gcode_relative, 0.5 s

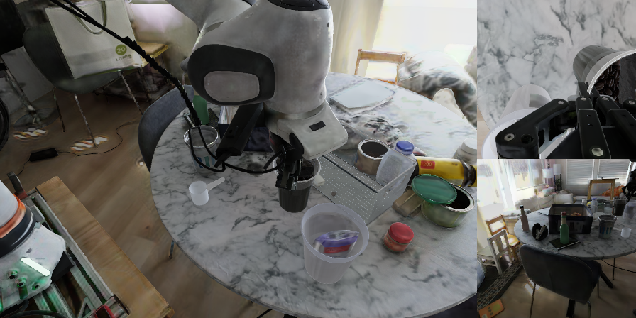R 440 -383 161, 12 4 -99, 92 37 12, 5. Camera 115 -583 577, 51 54 -67, 68 -73 -7

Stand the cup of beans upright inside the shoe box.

G91 G1 X52.8 Y96.6 Z38.0 A0.0 B0.1 C-9.3 S0.3
